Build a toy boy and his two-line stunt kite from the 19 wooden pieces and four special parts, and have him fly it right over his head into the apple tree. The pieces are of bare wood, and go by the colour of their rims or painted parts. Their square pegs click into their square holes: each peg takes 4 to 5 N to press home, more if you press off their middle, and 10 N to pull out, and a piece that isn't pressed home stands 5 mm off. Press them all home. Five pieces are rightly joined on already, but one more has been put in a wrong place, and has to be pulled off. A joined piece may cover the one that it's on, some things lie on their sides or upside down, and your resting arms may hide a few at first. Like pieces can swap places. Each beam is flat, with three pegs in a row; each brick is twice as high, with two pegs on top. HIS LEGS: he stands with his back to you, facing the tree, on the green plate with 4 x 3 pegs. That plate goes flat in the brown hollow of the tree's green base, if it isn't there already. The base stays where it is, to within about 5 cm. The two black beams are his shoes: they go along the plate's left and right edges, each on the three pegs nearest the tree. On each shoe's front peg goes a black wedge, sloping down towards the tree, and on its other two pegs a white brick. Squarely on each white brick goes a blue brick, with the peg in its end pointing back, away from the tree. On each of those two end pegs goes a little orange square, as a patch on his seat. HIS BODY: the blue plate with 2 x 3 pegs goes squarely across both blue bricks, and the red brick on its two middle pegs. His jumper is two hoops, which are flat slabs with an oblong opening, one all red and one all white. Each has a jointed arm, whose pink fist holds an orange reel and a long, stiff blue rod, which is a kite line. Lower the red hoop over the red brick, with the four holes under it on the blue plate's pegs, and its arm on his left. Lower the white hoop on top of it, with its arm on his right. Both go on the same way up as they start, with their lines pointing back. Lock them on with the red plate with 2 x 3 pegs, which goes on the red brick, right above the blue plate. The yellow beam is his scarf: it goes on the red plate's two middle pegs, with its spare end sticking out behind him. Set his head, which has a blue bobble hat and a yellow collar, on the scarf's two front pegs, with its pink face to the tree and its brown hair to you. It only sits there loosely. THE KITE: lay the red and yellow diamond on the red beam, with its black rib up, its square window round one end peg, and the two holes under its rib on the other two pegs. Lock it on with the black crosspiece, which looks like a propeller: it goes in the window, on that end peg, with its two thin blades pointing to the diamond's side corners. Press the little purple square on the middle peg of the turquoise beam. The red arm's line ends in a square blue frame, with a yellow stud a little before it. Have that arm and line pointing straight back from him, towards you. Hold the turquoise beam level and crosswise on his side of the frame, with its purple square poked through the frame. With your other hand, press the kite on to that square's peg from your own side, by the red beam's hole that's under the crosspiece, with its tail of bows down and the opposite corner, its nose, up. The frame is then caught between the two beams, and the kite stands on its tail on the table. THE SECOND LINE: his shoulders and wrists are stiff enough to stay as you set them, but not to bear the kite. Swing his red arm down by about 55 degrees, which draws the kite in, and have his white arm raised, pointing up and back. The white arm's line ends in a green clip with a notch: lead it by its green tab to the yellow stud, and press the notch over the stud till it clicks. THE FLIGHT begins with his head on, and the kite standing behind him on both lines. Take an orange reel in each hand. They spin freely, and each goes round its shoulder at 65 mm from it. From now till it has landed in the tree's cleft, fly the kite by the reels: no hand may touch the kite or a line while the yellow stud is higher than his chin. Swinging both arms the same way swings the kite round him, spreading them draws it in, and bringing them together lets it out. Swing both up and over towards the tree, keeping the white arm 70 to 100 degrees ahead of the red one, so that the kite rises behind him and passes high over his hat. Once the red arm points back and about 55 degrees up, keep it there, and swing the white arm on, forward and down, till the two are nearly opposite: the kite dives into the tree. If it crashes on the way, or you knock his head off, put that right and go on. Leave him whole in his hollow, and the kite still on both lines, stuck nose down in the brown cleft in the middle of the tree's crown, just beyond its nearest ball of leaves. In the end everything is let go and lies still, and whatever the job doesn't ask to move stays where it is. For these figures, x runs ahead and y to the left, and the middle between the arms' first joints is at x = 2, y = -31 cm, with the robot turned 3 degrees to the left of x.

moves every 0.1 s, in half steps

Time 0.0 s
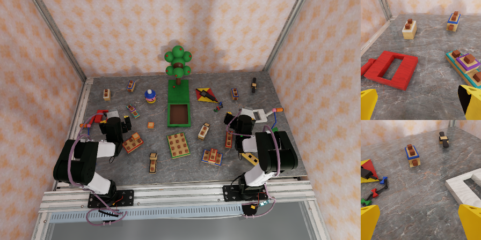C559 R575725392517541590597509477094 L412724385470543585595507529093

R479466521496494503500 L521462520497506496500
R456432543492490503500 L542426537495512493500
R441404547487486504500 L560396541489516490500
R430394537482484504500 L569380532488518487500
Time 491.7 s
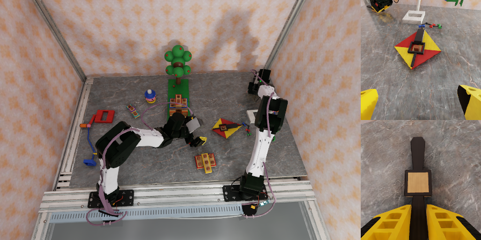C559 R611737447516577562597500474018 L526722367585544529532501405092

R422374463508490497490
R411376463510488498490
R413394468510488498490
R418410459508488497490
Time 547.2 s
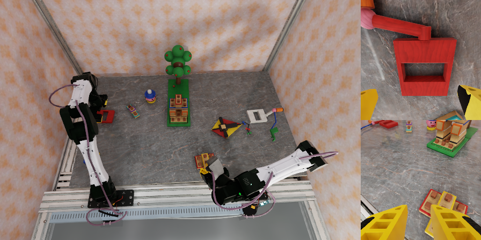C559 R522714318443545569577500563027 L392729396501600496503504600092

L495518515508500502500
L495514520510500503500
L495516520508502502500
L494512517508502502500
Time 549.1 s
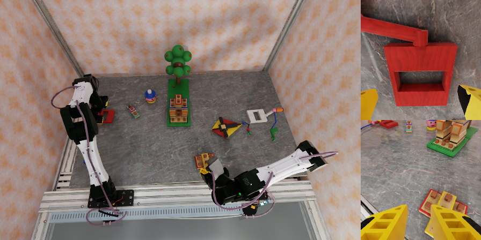C559 R522714318443545569577500563027 L392732398500600499503501600092

L499494506
L500494504
L500494504
L500494504
L500494504
L500494504
L500494504
L500496504
L500494504
L500496504
L500506504
L500516504504500502500
L498522504
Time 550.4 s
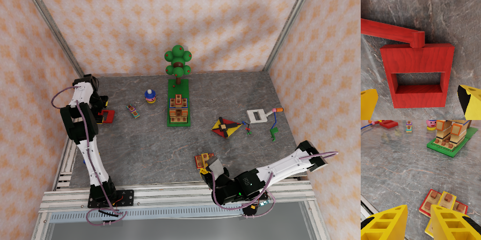C559 R522714318443545569577500563027 L392733399500600500503500600092

L500520500
L501514503
L499516502
L500520500
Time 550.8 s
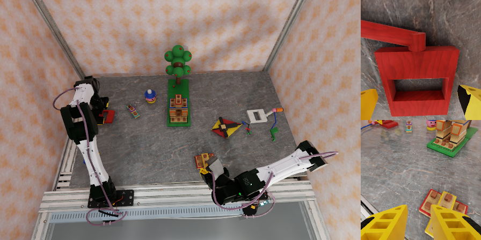C559 R522714318443545569577500563027 L392736398500600500503500600092

L500520500
L500520500
L501518498
L502516496
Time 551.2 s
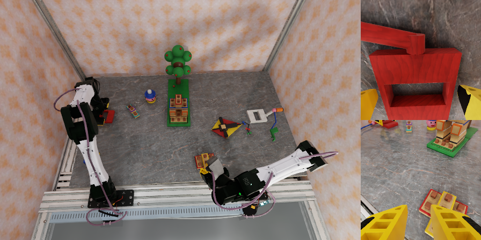C559 R522714318443545569577500563027 L392738399500600501503499600092

L501512498
L502510496
L502510496
L502510496
L502510496
L502510496
L502510496
L502510496
L502510496
L502510496
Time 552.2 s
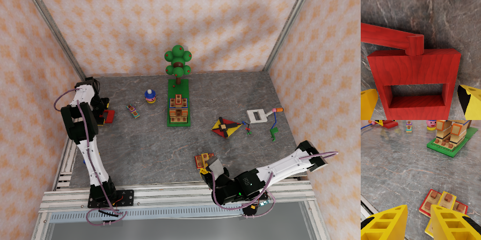C559 R522714318443545569577500563027 L391738399500600502503498600092

L502508496
L502506496
hold
hold
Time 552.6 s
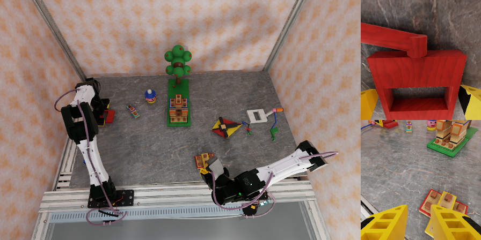C559 R522714318443545569577500563027 L391739398500600501503499600092

hold
L500500500502500501460
L500500500502500501460
L503498499502500501460
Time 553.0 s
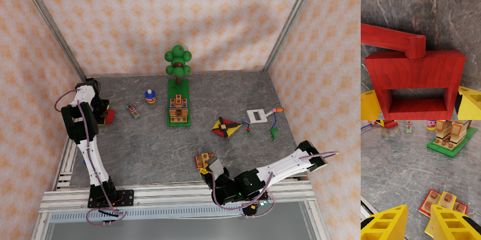C559 R522714318443545569577500563027 L391739399499600501503499600078

L503498499502500501460
L501498498502500501460
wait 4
L506458505506502501490
L512418513510504503490
L539396511512510504490
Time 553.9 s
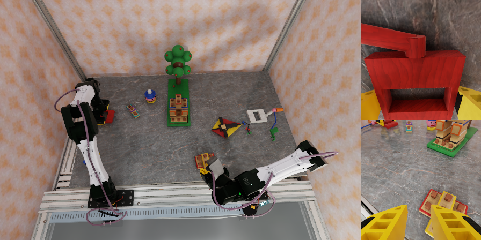C559 R522714318443545569577500563027 L391739398499600501503499600078

L565374508513516502490
L597366497513522502490
L579380495513518502490
L578378487513518502490
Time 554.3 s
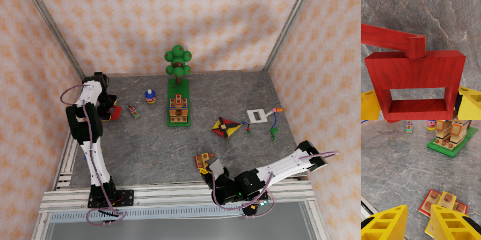C559 R522714318443545569577500563027 L404729400499600503515497599078

L571390479511516501490
L576398473507516499490
L573402474509516500490
L582416474507518499490
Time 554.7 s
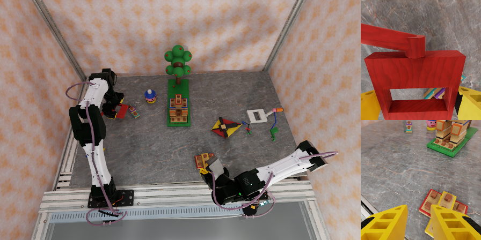C559 R522714318443545569577500563027 L415722398499600504525496597078

L587426474507520499490
L580436473507518499490
L585442469505518498490
L583446463505518498490
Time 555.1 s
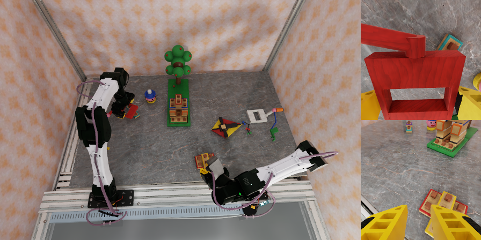C559 R522714318443545569577500563027 L429719396500600505536496593078

L579450463505518498490
L580450460505518498490
L582450461508518497490
L578448461508518497490
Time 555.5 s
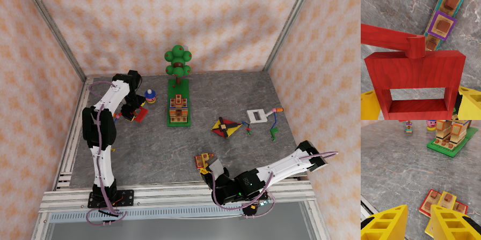C559 R522714318443545569577500563027 L440719392500600503546497589078

L579448459509518496490
L579448459511518496490
L574450459509518496490
L575450457512518495490
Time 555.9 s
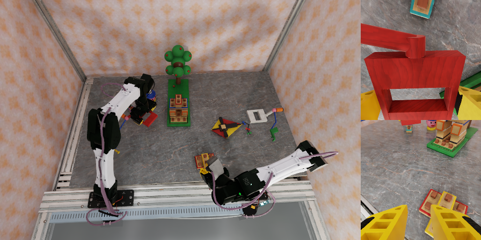C559 R522714318443545569577500563027 L455719385500600502558499581078

L574452454512520495490
L571452452510518494490
L572450453513520493490
L573452452513520493490
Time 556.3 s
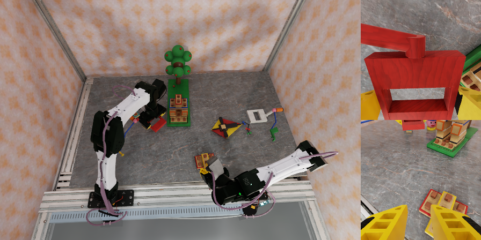C559 R522714318443545569577500563027 L466719377500600501569499573078

L567454451511518492490
L566468452510518494490
L563482453508516493490
L560490456507516495490
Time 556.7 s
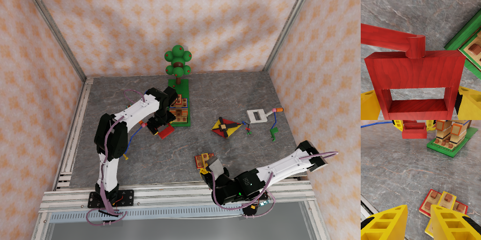C559 R522714318443545569577500563027 L477721368499600500577501564078

L558500460507516495490
L559510462505514494490
L555522462504514496490
L541512476504508496490
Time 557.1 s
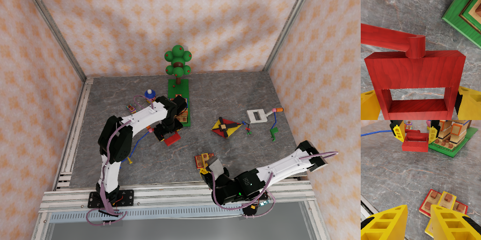C559 R522714318443545569577500563027 L485725361499600500583501556078

L538514478504508497490
L533518478502506496490
L530524475501508498490
L529524474500506500490
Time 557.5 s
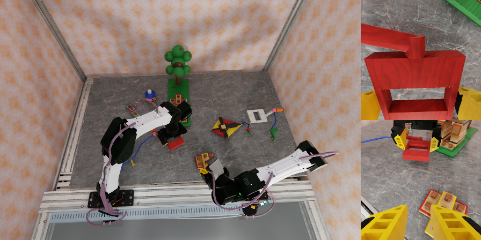C559 R522714318443545569577500563027 L489729357499600500586501551078

L528516480501506498490
L521506488
L515506492
L510508494
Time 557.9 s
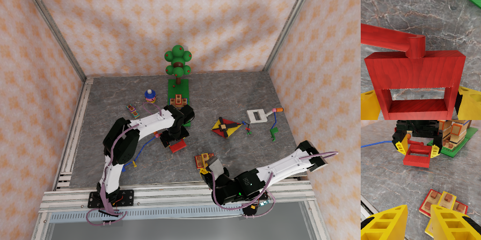C559 R522714318443545569577500563027 L491732356499600500587500549078

L511512492
L512514490
L513514491501500498490
L513510493
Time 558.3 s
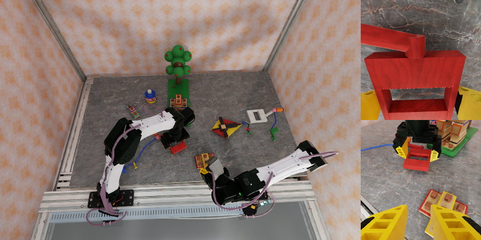C559 R522714318443545569577500563027 L491735355499600500588501548078

L509504496
L509498496
L507494495
L507494495
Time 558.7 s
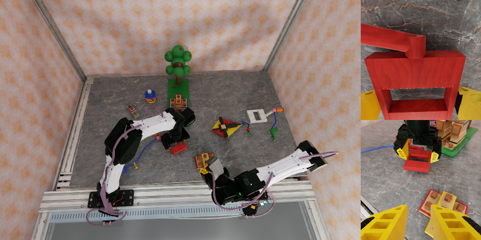C559 R522714318443545569577500563027 L492736355500600500588500548078

L507494495
L507494495
L507494495
L507494495
L507494495
L504494496
L504494497
L502494501
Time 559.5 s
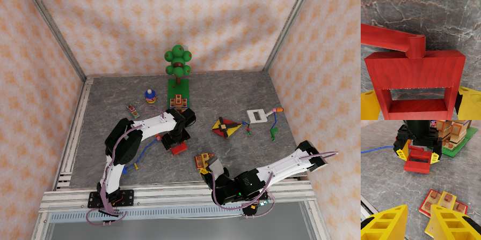C559 R522714318443545569577500563027 L492736354500600500587500549078

L500494500
L500494500
L502494501
L502494501
L500494500
L502494501
L502494501
L502494501
L502498501
L502504501
L502508501
L500514500
L500516500502502501490
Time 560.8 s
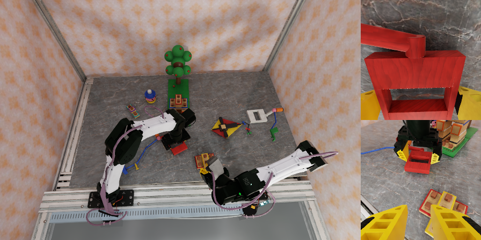C559 R522714318443545569577500563027 L493736354500600501587500549078

L500518500
L501518503
L499520502
L499516502
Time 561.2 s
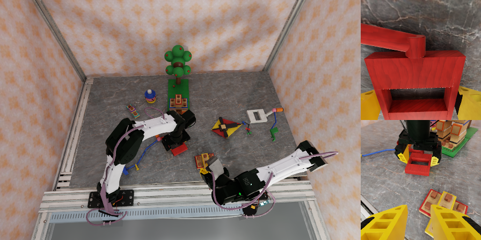C559 R522714318443545569577500563027 L493739354500600501587500548078

L499510502
L499506502
L499504502
L499504502
L499504502
L499504502
L499504502
L499504502
L499504502
L499504502
L499504502
L499504502
L500502500500500500516
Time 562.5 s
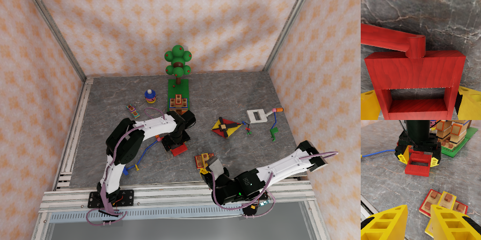C559 R522714318443545569577500563027 L493739354500600501587500548078

L500500500500500500516
L500498500500500500514
L499496497
L504466500499500497500
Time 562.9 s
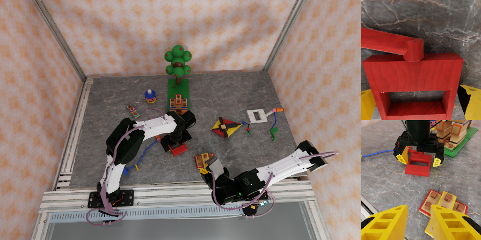C559 R522714318443545569577500563027 L493740355500600502587499548092

L508436502503500495500
L510420503504500493500
L510396507505502489500
L505380507506502487500
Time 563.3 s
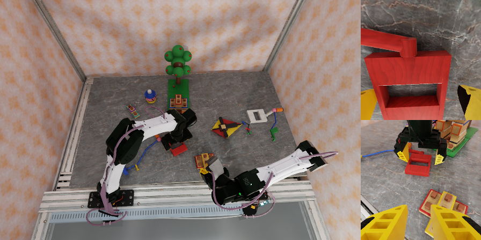C559 R522714318443545569577500563027 L494736356501600503588498548092

L499364515512506479500
L495354524520510474500
L493378519516512477500
R472498511496506498540 L488386523518512478500
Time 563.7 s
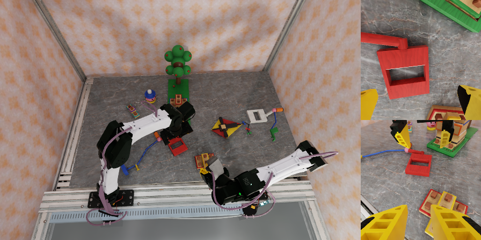C559 R522714318443545569577500563037 L495723358509599511589487544092

R445496522493512496540 L488394525519512476500
R424494527489514499540 L488392528521512475500
R411494531488510505527 L488382528525514472500
R405494538487506512516 L489380526526514470500
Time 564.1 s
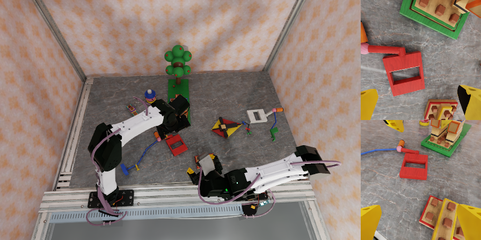C559 R515715324455550574583494555091 L492713362516597519590478538092

R405496547489504513500 L491382527529516470500
R406496554493502514500 L492384525530516470500
R412498559495500515500 L491384522530516470500
R416496565497500519500 L492384521532518471500
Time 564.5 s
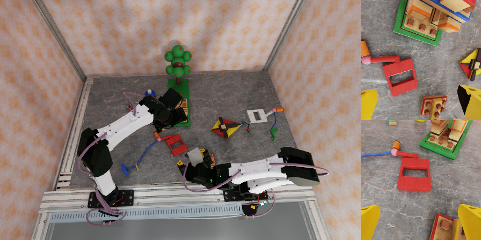C559 R506719333461554575587493550092 L490701366525592529589466530092

R422500571500498518500 L491390522532520471500
R429506574500498518500 L492398525535522470500
R438506570501496516500 L495408524532522471500
R445514562503496517500 L504440538531530473500
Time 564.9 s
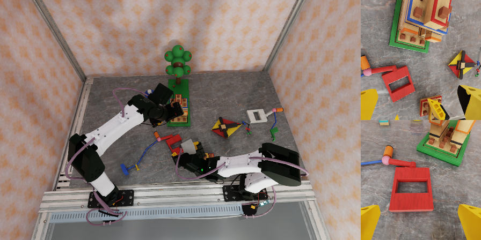C559 R500724344464555576588494546092 L487694370533587538588458520092

R448522555503494517500 L513464551534538472500
R457514537503494517500 L515488559536544473500
R464498522503494517500 L516490562538546472500
R468482511504494518500 L519478561546550471500
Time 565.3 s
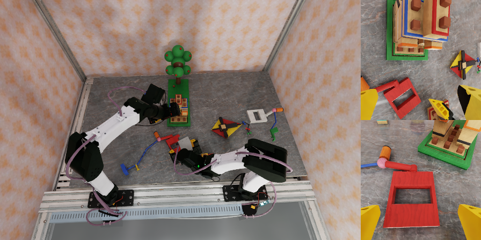C559 R497728349463554576588495547093 L484700377543581539588452503092

R475484510502496514500 L519472561550550471500
R480490508501496512500 L514470556554550473500
R482492509500496509500 L512468553555548476500
R482492509502496510500 L507464548556548477500
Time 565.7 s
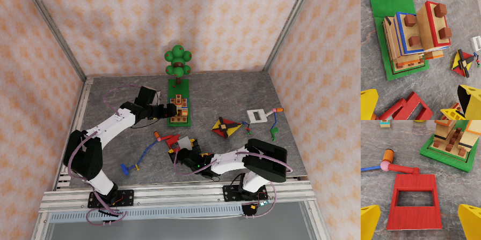C559 R497728349461553576588496548093 L483705382554573542584448483092

R482492509502498510500 L505464545558548478500
R484492510501498512500 L498464539561546481500
R485494508500498509500 L496464534563544482500
R485494508500498509500 L493460528564544483500
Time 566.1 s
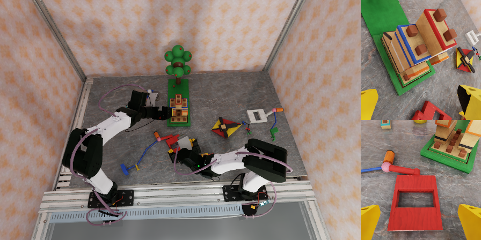C559 R496727349461553576588496548093 L478709387565561545576451457092

R485496508500498509500 L492456525566542484500
R485496508500498509500 L488454521567542486500
R485494508500498509500 L486452515566540488500
R485494508500498509500 L484452510568540489500
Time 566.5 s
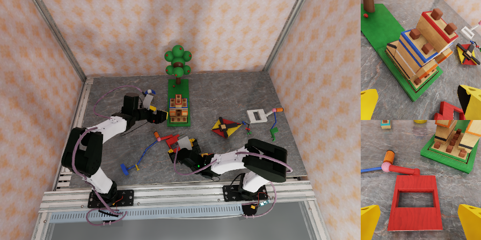C559 R496727349461553576588496548093 L474711389572550548568461438092

R485494508500498509500 L482452504569538492500
R487496509500498509500 L483454498568536494500
R485496508500498509500 L487452496563534494500
R487496507500498509500 L491450496557530493500
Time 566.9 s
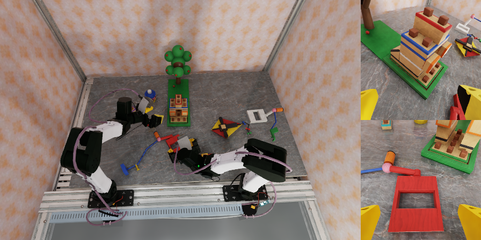C559 R496727349460552575588497548093 L469712388577540549561476424092

R488494505501498507500 L493448496552528495500
R490496506499498506500 L494450495547524495500
R490496506 L492454494545522495500
R492496507 L491458491540522495500
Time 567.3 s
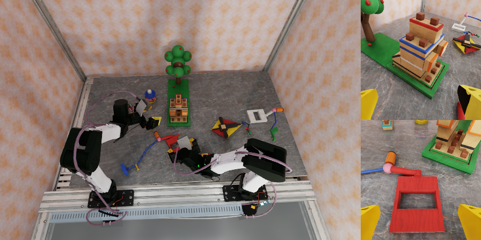C559 R495727349460552575587497549093 L467711387580534549556488418092

R492496507 L493460492538520496500
R492496507 L496458494531518495500
R490496506 L500460496525516495500
R490496506 L504460497521514493500
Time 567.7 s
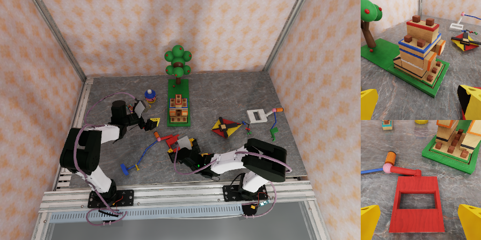C559 R496727349460552575587497549093 L466711387582531549553495415092

R490496506 L503462499519512494500
R490496506 L501466498516510495500
R491496504 L501466498514510494500
R493496505 L502466496514510494500
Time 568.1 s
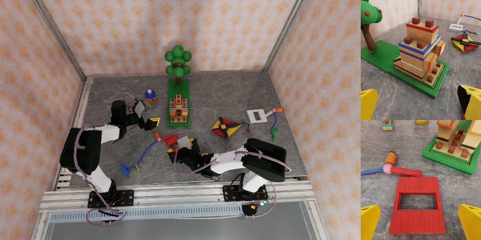C559 R495727350459552575587498549093 L466710387582530549552496415092

R494496504 L502466496514510494500
R494496504 L502468496514510494500
R495496502 L501466498514510494500
R496496503 L501466498514510494500
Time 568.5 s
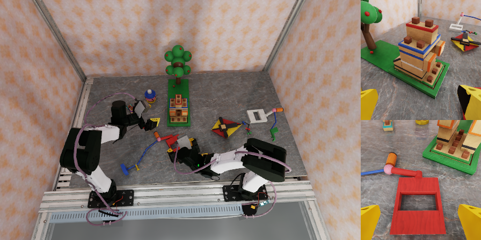C559 R495727350459552575587498549093 L466710387582530549552496415092

R496496503 L501466498514510494500
R496496503 L501466498514510494500
R496496503 L501466498514510494500
R496496503 L501466498514510494500
R496496503 L501466498514510494500
R496496503 L501470498512510495500
R496498503 L502472496511510496500
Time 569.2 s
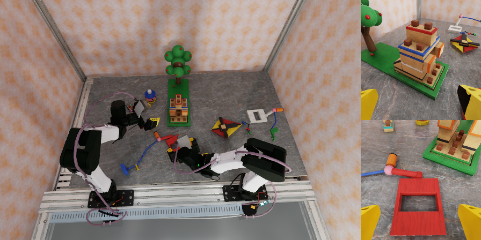C559 R495727350458552575587499549093 L466709387583528549551497414092

L502474496511508496500
L503474499511508496500
L501474498509508496500
L501474498509508496500
L503474499509508496500
L503474499511506496500
L501474498509506496500
L503474499511506496500
L501476498509506496500
L501476498509506496500
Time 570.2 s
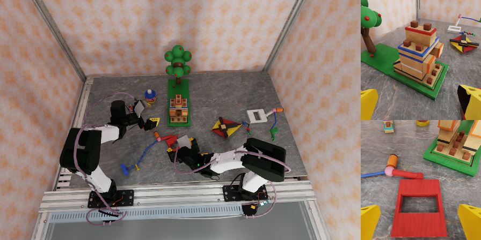C559 R494727350458551575587500549093 L466709387583528548551497414092

L501476498509506496500
L501476498509506496500
L501476498508506497500
L501476498508506497500
L501476498508506497500
L501478498508506497500
L501478498508506497500
L501478498508506497500
L501478498508506497500
L501476498508506497500
L501478498508506497500
L500478500506506496500
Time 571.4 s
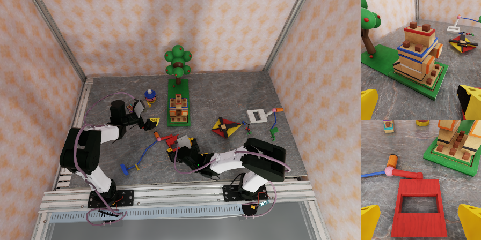C559 R494727350458551575587499549093 L466709386584527548550498413092

L502478501506504496500
L502480501506504496500
L501480503506504496500
L501480503506502496500
